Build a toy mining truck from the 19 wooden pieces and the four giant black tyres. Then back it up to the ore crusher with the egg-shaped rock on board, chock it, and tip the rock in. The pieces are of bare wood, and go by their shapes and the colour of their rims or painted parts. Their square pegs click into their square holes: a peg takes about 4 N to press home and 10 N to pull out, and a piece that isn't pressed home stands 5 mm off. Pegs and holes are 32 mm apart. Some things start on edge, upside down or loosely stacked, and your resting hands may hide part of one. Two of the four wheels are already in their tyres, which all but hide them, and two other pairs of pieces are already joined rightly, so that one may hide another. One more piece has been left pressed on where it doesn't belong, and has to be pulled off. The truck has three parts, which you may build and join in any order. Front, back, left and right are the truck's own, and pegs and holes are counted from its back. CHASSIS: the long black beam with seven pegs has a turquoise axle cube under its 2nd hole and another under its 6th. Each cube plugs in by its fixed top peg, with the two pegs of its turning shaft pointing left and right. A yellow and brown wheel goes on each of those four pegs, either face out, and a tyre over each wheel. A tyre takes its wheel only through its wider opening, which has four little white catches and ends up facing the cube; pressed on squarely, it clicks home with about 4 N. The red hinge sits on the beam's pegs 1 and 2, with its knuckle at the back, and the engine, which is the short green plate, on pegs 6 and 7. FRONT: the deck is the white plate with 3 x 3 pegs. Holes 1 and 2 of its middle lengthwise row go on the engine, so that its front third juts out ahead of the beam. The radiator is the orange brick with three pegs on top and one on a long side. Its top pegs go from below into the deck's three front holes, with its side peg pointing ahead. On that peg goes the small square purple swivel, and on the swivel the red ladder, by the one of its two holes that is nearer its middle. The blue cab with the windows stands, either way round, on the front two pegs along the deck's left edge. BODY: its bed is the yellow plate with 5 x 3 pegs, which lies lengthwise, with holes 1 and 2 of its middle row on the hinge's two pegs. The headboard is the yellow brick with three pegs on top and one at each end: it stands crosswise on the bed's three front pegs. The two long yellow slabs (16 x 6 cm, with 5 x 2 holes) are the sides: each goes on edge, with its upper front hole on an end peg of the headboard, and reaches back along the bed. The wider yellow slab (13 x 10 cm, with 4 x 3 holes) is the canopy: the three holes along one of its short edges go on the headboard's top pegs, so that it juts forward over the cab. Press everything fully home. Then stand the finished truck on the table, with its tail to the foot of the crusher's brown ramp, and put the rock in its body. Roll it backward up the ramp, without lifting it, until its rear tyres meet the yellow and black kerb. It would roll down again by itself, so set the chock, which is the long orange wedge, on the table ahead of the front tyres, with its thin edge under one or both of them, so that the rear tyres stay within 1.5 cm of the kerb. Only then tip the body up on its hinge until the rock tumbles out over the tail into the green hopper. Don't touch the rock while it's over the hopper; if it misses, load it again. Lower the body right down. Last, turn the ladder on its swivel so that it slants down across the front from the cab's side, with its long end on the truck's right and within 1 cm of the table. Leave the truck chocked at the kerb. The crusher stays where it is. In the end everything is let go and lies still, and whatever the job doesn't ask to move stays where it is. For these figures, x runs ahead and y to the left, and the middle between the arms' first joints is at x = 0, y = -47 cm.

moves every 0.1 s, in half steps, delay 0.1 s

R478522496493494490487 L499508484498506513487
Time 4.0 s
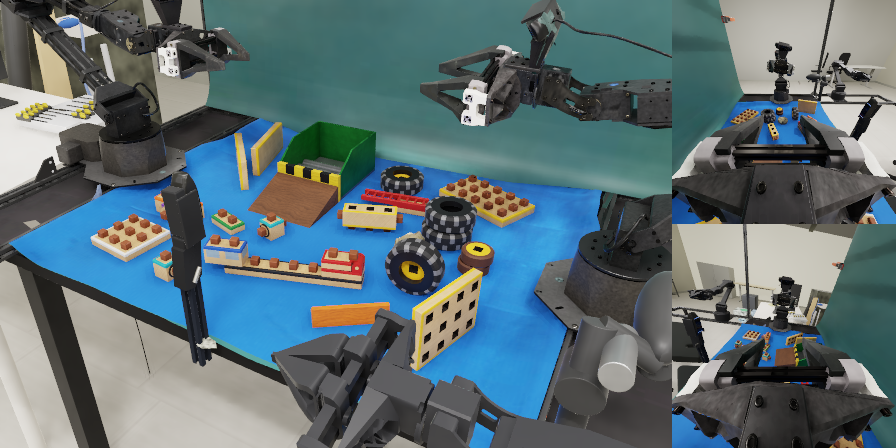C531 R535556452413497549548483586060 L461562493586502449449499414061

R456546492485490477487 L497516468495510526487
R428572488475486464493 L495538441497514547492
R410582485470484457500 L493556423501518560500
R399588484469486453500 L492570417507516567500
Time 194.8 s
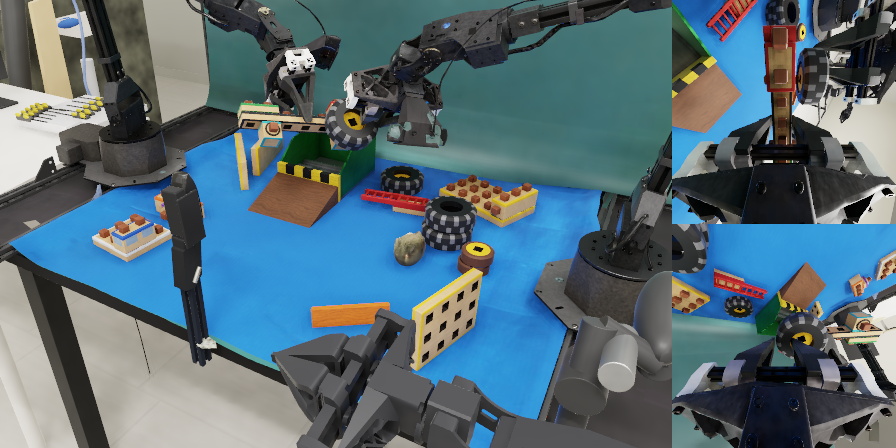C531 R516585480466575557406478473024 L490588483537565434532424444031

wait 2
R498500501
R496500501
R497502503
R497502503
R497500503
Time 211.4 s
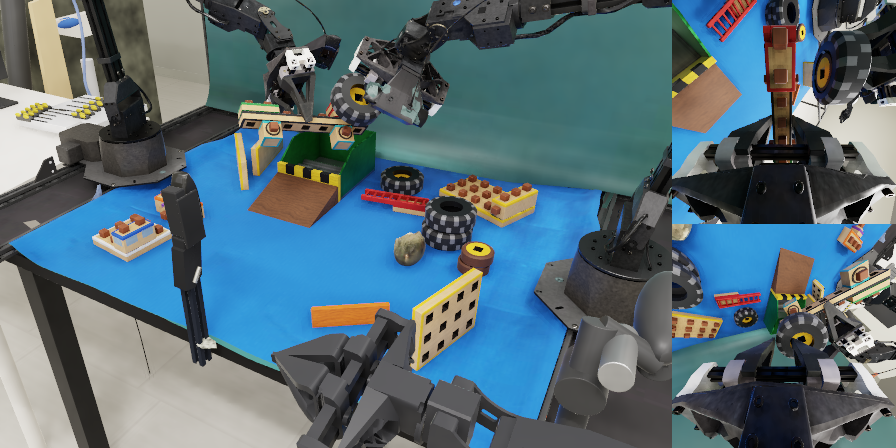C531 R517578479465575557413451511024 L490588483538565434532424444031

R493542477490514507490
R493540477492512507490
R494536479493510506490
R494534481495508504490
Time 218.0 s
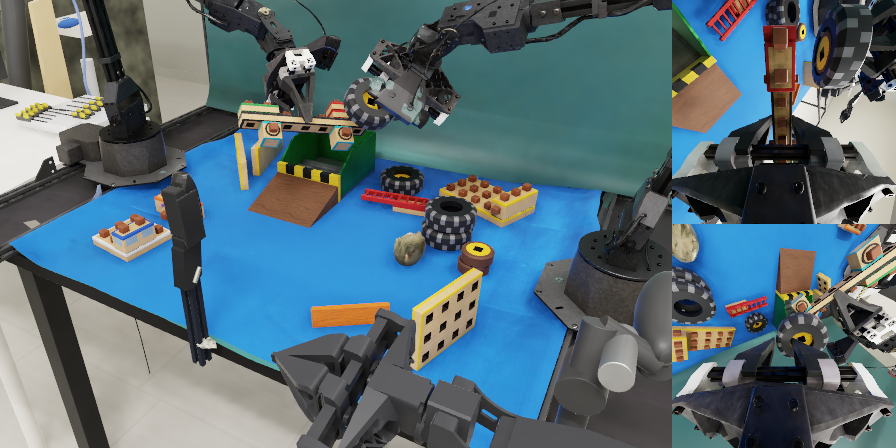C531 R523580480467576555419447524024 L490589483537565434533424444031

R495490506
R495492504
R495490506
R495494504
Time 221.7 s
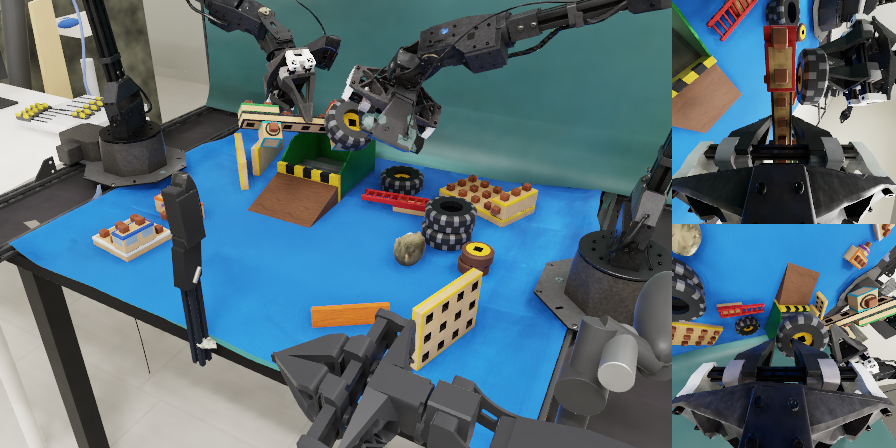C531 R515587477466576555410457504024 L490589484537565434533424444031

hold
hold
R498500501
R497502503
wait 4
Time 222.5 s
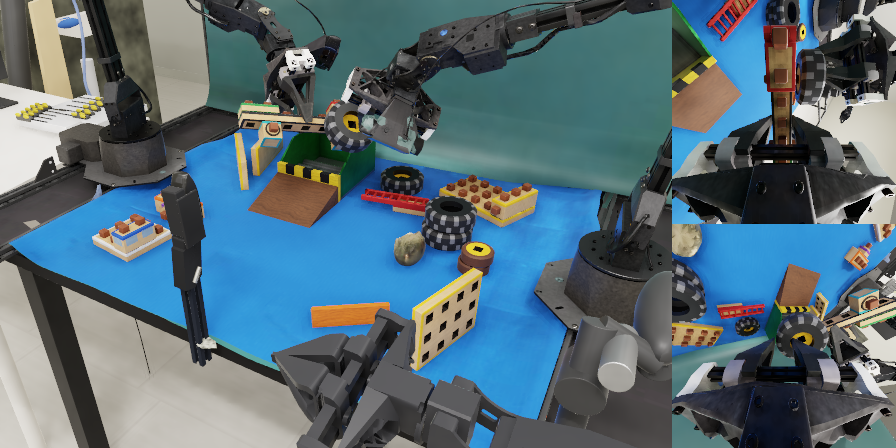C531 R515587477466576555410457504024 L490589484537565434533424444031

R499498502
R499496502
R499496502
R499496502
R499496502
R499496502
R501496502
R501496502
hold
hold
hold
R500500500
R498500501
R498502501
hold
R499502502
hold
hold
R499502502
R499502502
R501502502
hold
hold
R501502502
hold
R502502499
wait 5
R502504499
R502504499
hold
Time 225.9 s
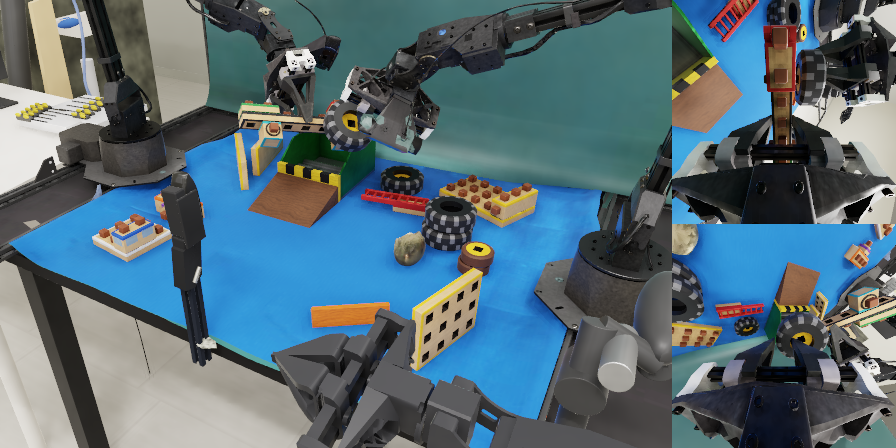C531 R515587478466576555410457504024 L490589484537565434533424444031

R504502499
R504502499
R503502497
R503500497
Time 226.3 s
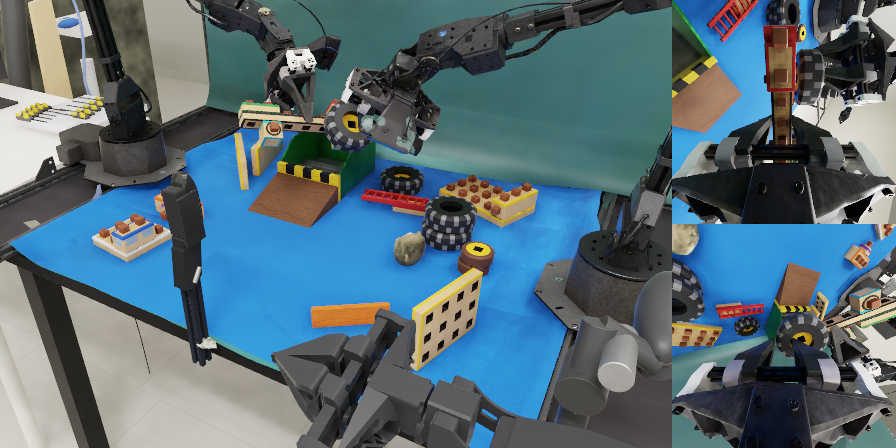C531 R515588478466576555410457504024 L490588484538565434533424445031

hold
hold
hold
hold
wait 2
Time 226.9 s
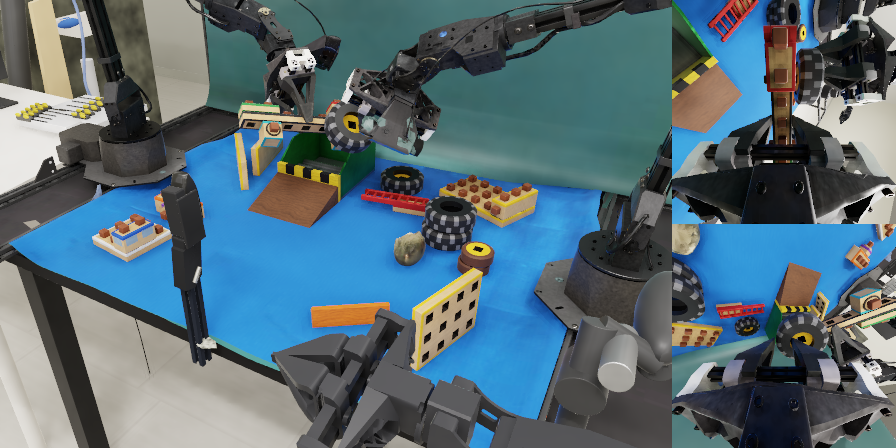C531 R515588478466576555410457504024 L490589484538565434533424444031

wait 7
R498500501
hold
hold
R496500501
R496498501
R496498501
R497498503
R497498503
R497498503
R497498503
R499498504
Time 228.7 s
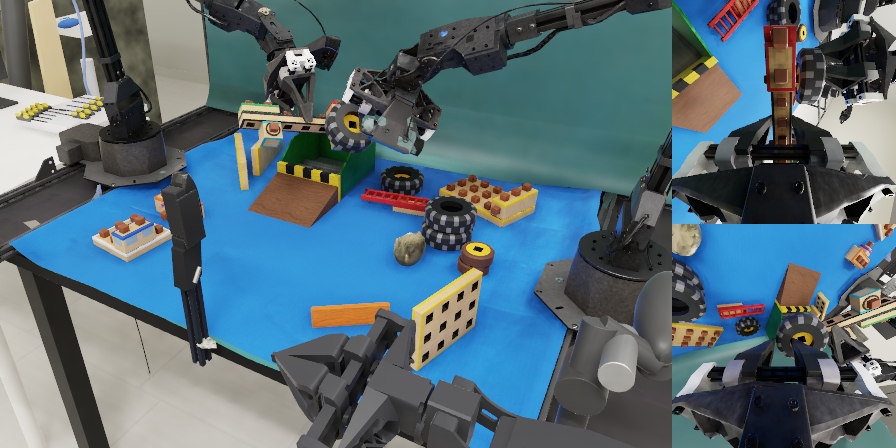C531 R515588478466576555410457504024 L490589484538565434533424444031

R499498502
R499500502
R499498504
R499498504
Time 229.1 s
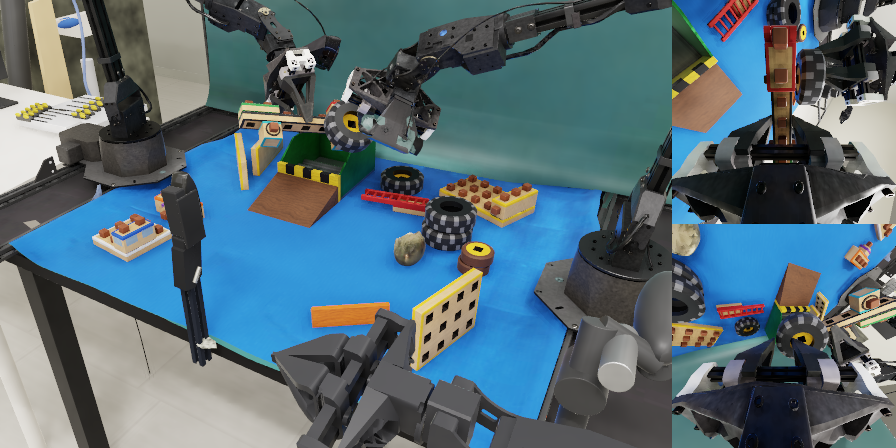C531 R515587478466576555410457504024 L490589484538565434533424444031

hold
R501500504
hold
R501498504
hold
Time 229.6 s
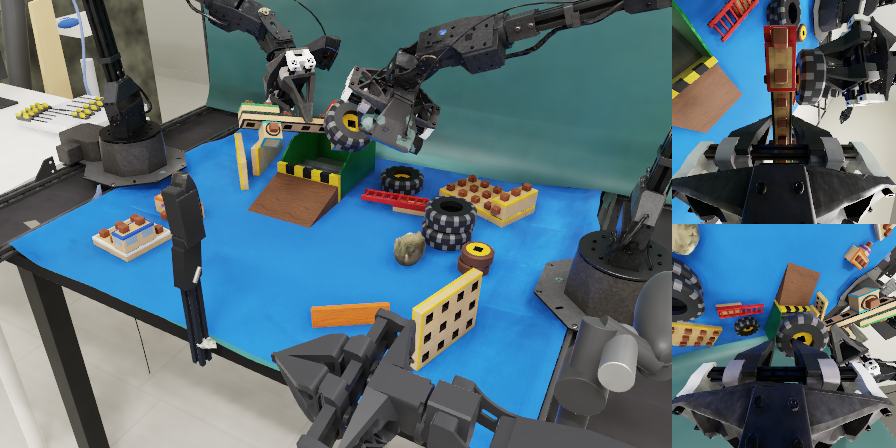C531 R515587478466576555410457504024 L490589484538565434533424444031

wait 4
R501502502
hold
R502504501
R502502501
R501502502
hold
R501504502
R501504502
R501504502
R498506501
R498506501
R500506500
R500504500
R500504500
R500504500
R500504500
R500504500
R500504500
R500504500
R500504500
R500504500
R500504500
R500504500
R500504500
R500506500
R500506500
R500506500
R500506500 L499500496
R501506498 L499500496
R502506499 L499500496
R502506499 L499500496
R502506499 L499500496
R502506499 L499500496
R502506499 L499500496
R502506499 L499500496
R502506499 L499500496
R501506498 L499500496
R501506498 L499500496
R501508498 L499500496
R501508498 L499500496
R501508498 L499500496
R501508498 L499500496
R501508498 L499500496
R501508498 L499500496
R501508498 L499500496
R501508498 L499500496
R501508498 L499500496
R501508498 L499500496
R501506498 L499500496
R501506498 L499500496
R501506498 L499500496
R501506498 L499500496
R501506496 L499500496
R501506496 L499500496
R501506496 L499500496
R501506496 L501498496
R501506496 L501498496
R501506496 L499498496
R501506496 L499498496
R501506496 L499500496
R501506496 L499500496
R501506496 L501498496
R501506496 L501498496
R501506496 L499498496
R501506496 L499498496
R501506496 L499500496
R501508496 L499500496
R503510495 L501498496
R503510495 L501498496
R503510495 L499498496
R501508496 L499498496
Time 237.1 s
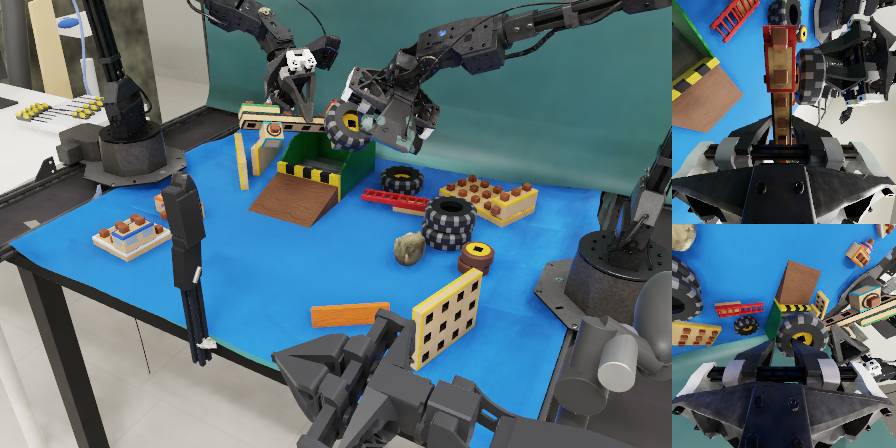C531 R515588479466576556410457504024 L490589484538565434533424445031

R499508496
R499506496
R499504496
R499504498
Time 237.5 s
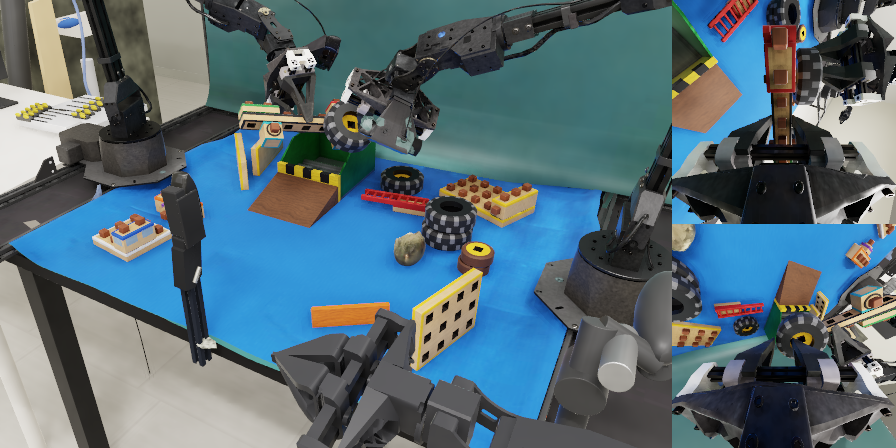C531 R515588479466576556410457504024 L490589484538565434533424444031

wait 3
R498504501
R495508506
R494510508
R495510510
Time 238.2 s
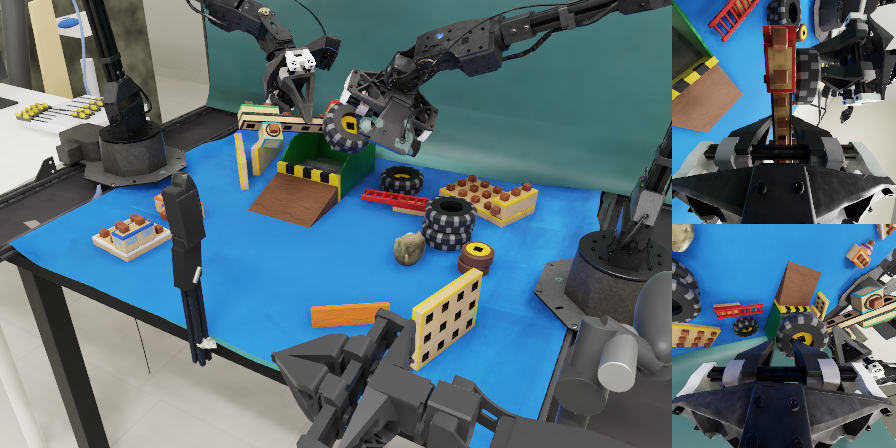C531 R514589480466576555410457504024 L489589484537565434533424444031

R496510507
R497510509
R496510507 L501496498
R497506505 L503496497
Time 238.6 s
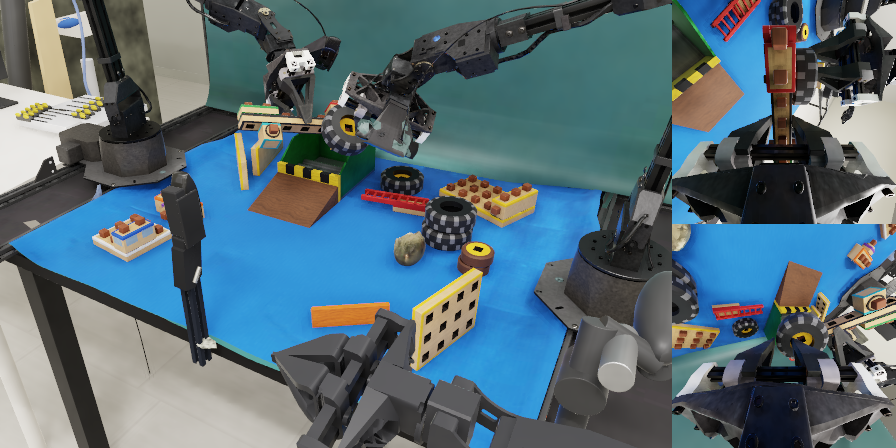C531 R514590480466576555410457504024 L489590484537566435534425443031

R497504505 L503494495
R497504505 L503494495
R500498500 L503494495
R504492493 L503494495
R502492493 L503494495
R503494495 L503494495
R501496496 L501496496
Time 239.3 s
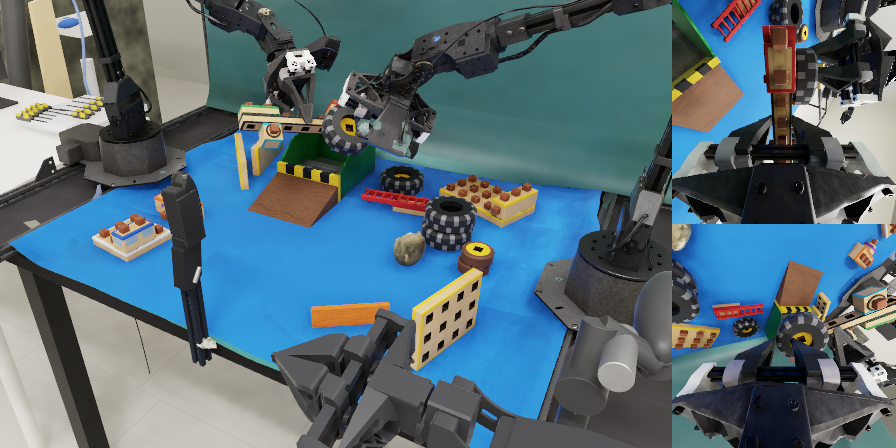C531 R514590480466576555410457504024 L490589484537565434533424444031

R500496494 L501496496
R499496496
R499498496
R499498496
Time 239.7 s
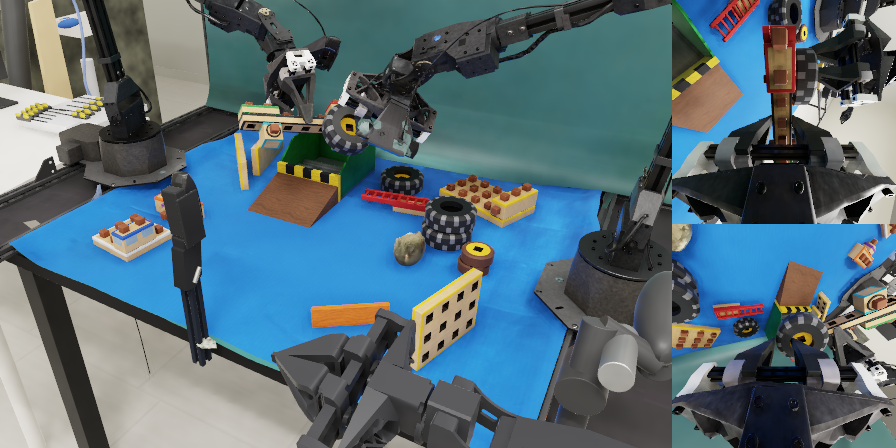C531 R514590480466576555410457504024 L490589484537565434533424444031

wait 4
R501498498500498500520
R501498498500498500520
R499500498500498500516
L502500506
L502500506
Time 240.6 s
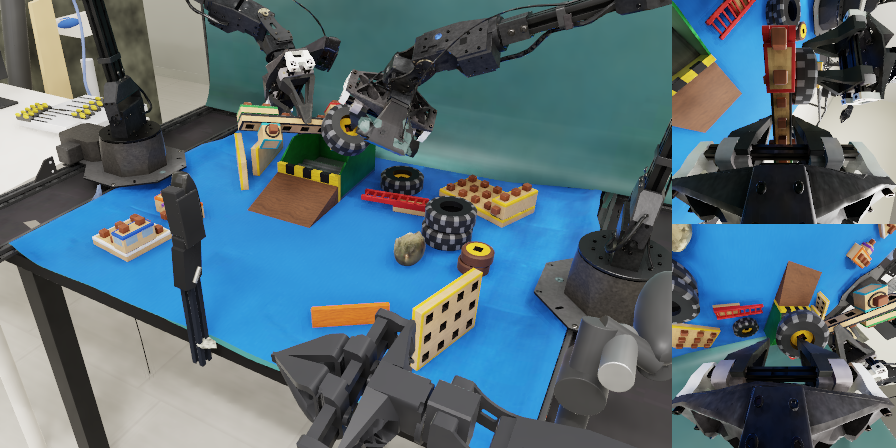C531 R514589480466576555410457504042 L489589483537565433533424444031

L502500508
L502500506
L502500506
L502500506
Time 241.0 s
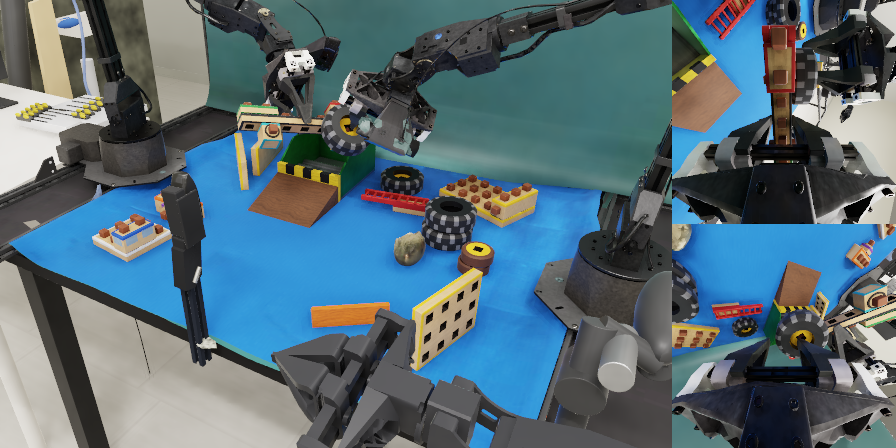C531 R514589480466576555410457504042 L489589483537565433533424444031

R509480483 L504500505
R519458467 L502500506
R516462470 L501500504
R506478479
R502492491 L499502502
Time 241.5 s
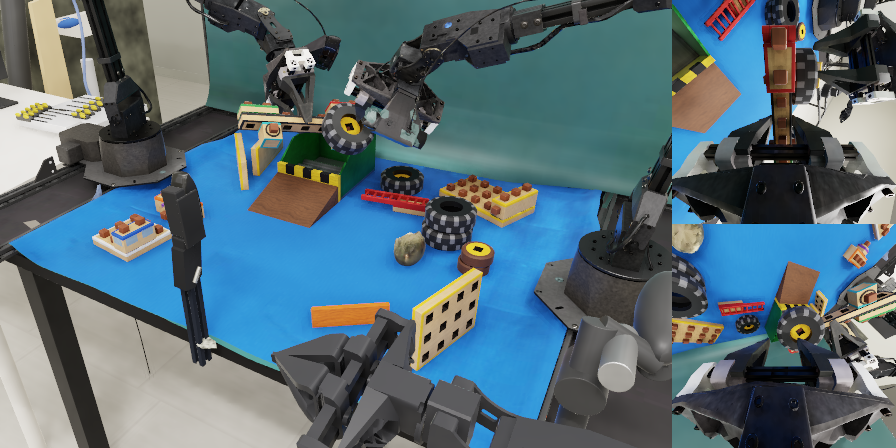C531 R516585477466576555410457504043 L489588483537565433532424444031

R503494495 L499502502
R503496495 L499502502
R501496496
R499500496
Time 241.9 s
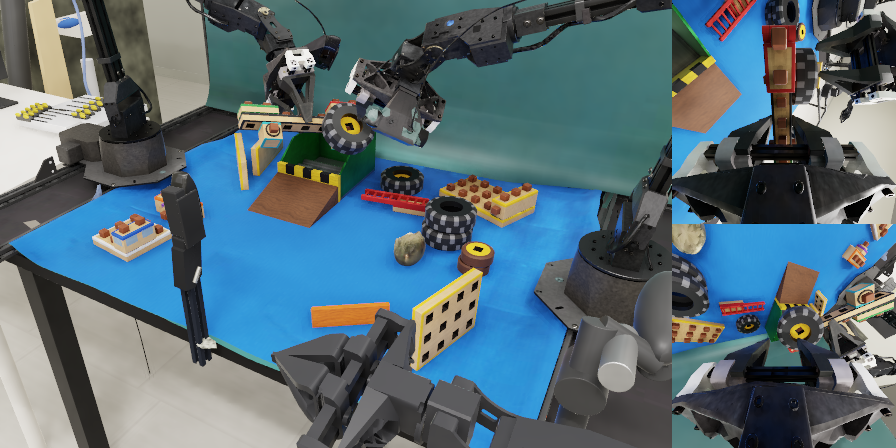C531 R516584476466576555410457504043 L490588483537565434532424444031

hold
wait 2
R519514501487520500500 L493502504
R540530501473540502500 L484502509
R565552501456564501500 L471504515
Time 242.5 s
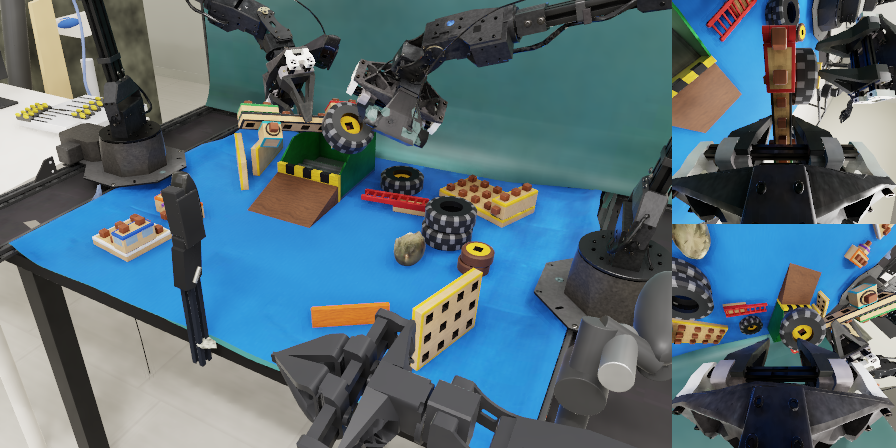C531 R521587475473582551412458521043 L488588484538565434533424444031

R581562505446578502500 L461506518
R590570506442586501500 L460506518
R587568505440590503500 L460506518
R584568502440590503500 L458506519
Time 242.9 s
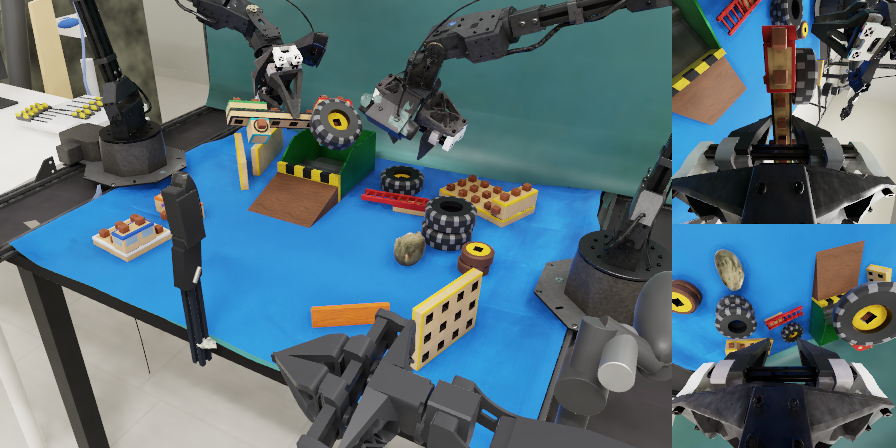C531 R537599475495596528437475574043 L482588488538565434532424444031

R584568502440590501500 L457508517
R565554501452570502500 L467508514
R548542500463552503500 L474508510
R523524499480528502500 L485512507
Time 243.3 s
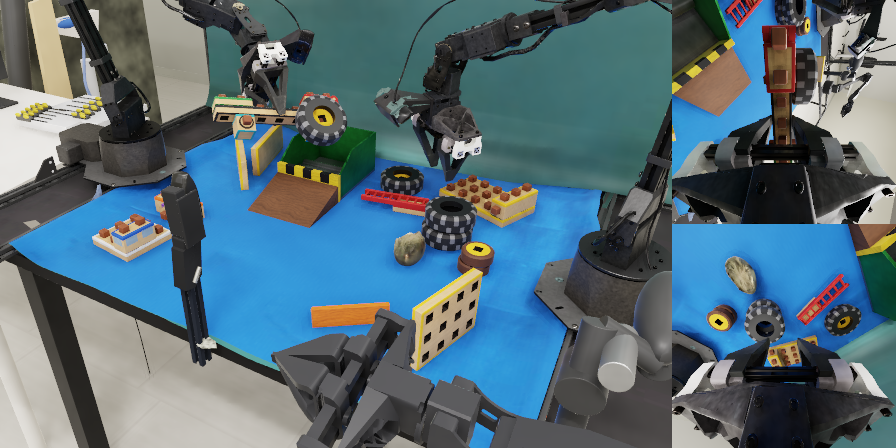C531 R548607476500600504472496596043 L477587490539564434532423445031

R510516497489512499500 L492512502
R503510497496504499500 L494512500
R501508498 L496512499
R501508498 L496512499
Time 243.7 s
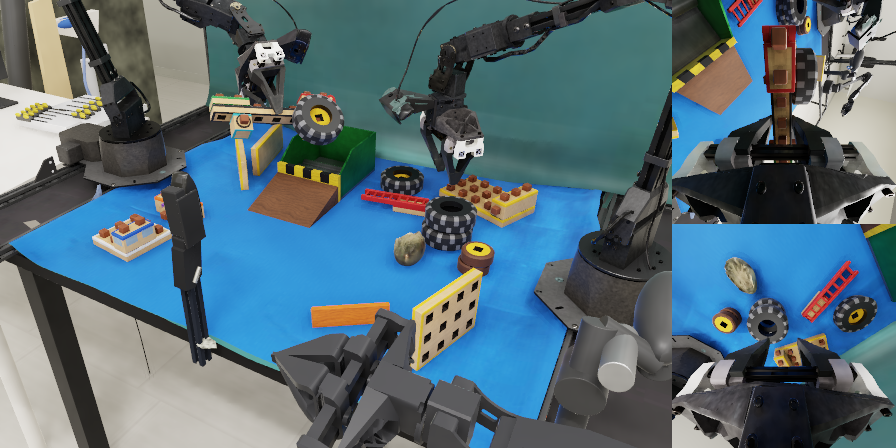C531 R549608476500600502474498597043 L477587490539564434532423445031

R500506500 L496512499
R500506500 L496508499
R502504499 L498506499
L498506499
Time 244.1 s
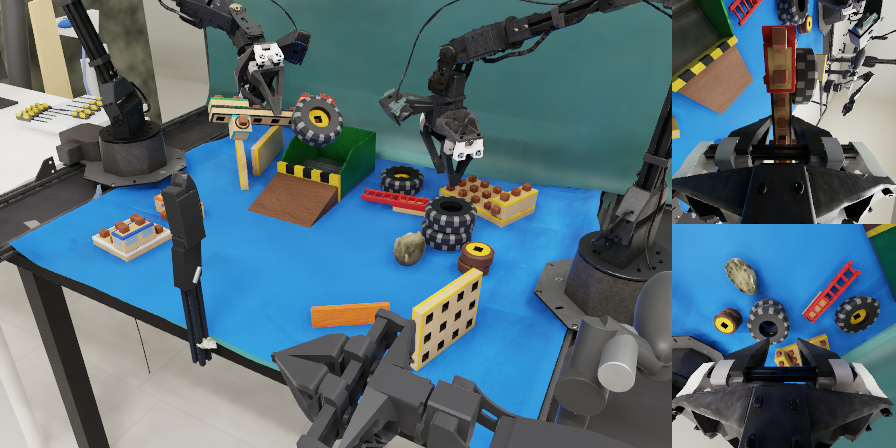C531 R549608475500600501474499597043 L476588490538565434532424444031

L499504498
hold
hold
hold
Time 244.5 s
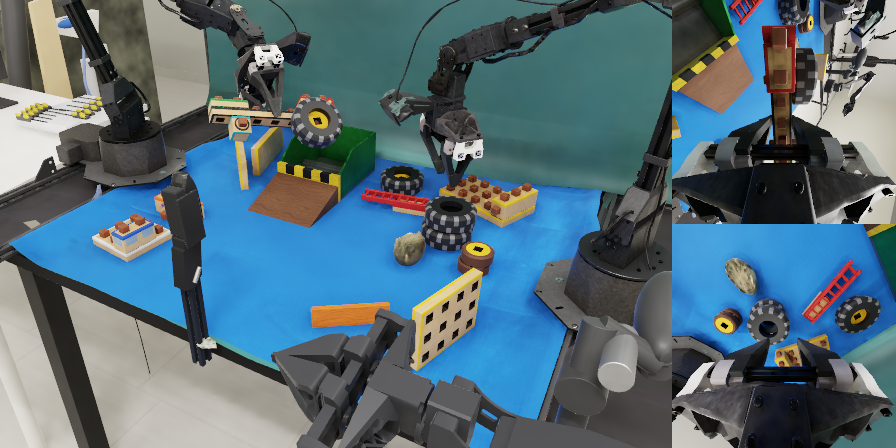C531 R549608476500600501475499597043 L476589490538565434533424444031

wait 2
R500514500
R498526501
R498536501
R498534499
R499530498498502501500
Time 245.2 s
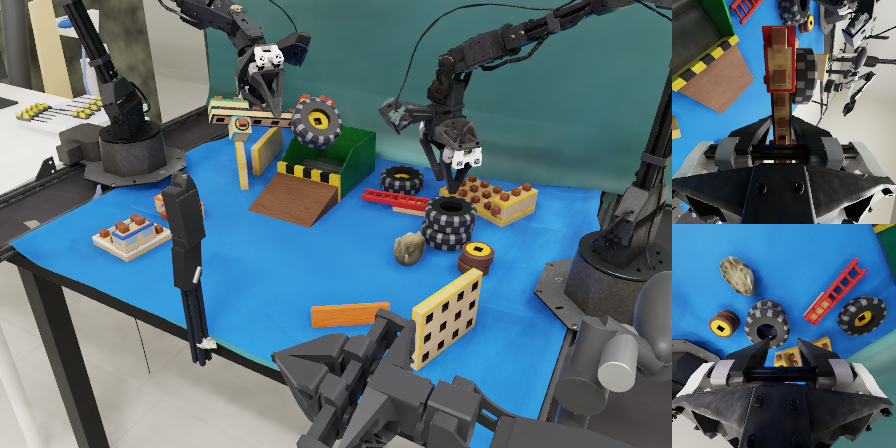C531 R549613476500600501475499597043 L476589490538565434533424444031

R500518500
R500516500
R500514500
R498518501
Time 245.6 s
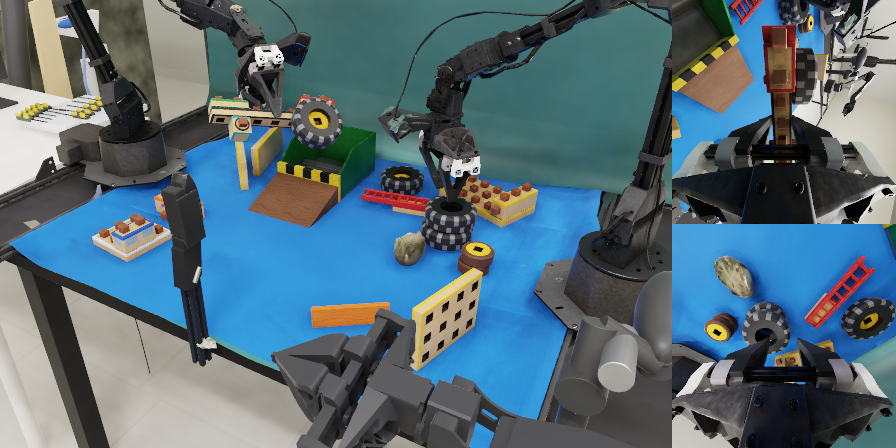C531 R549616476500600500476500597043 L476589490538565434533424444031

R500516500
R500516500
R500514500
R500510500
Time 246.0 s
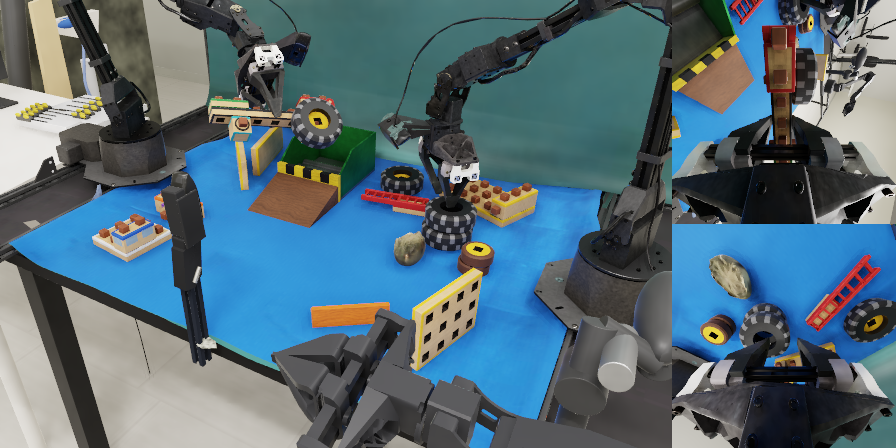C531 R549619476500600500476500597043 L476589490538565434533424444031

R500504500
R499502498
hold
R501502498500498500460
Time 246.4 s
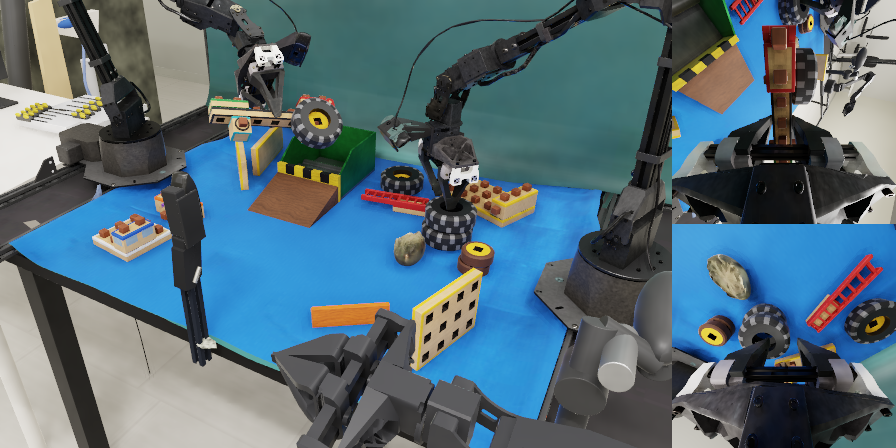C531 R549620476500600500476500597043 L476589490538565434533424444031

R500500500502498499460
R500500500502500499472
R499500498500500500477
R500498500500500500477
